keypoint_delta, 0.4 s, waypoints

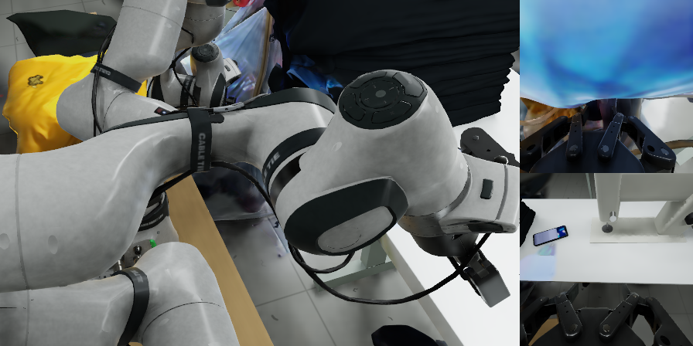R 264 560 445, 48 86 18, 34 1 -94, 89. L -140 999 1407, -1 87 50, 98 11 -17, 53. Camera 1465, 0 67 75, 100 0 0

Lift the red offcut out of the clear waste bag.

L506488498496499501504501499
